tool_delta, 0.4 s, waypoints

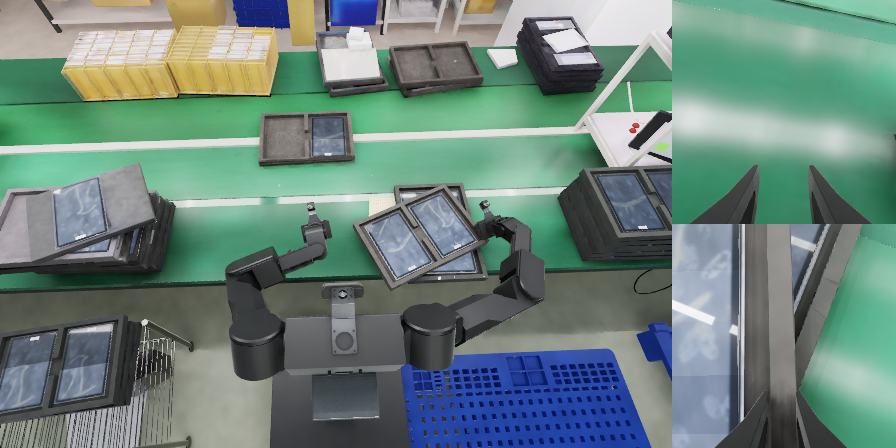R 569 1237 668, -24 86 46, 90 3 43, 17. L -60 1186 631, 0 83 55, 98 -12 17, 32. Camera 1309, 1 88 48, 100 -1 0

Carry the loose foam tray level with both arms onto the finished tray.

R491512499495499504514 L507447483501510508501
